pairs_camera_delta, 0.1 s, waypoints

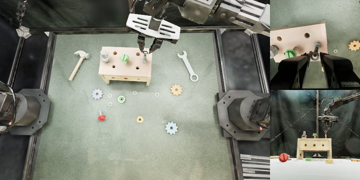R 39 -138 489, -12 32 94, 97 24 4, 18. L -362 36 405, 24 26 94, 3 -97 26, 49. Camera 645, -5 -25 -97

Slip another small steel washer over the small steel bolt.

R: position x=-1 y=+3 z=+4 rotation rx=-0.3 ry=+0.5 rz=-0.3 grip=-8 | L: position x=+0 y=+0 z=+0 rotation rx=+0.1 ry=+0.3 rz=-0.3 grip=+1
